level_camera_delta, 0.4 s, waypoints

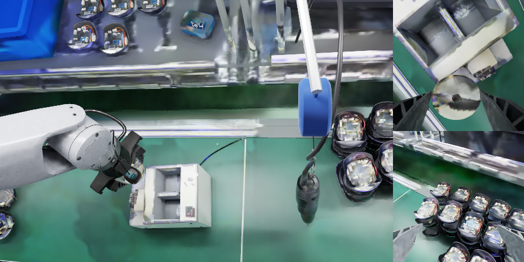R 313 665 75, -34 56 76, 91 -2 42, 82. L -335 782 188, 0 100 -1, -59 -1 -81, 55. Camera 966, -22 92 32, 97 23 0

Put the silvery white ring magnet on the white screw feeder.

L482531507500500500487
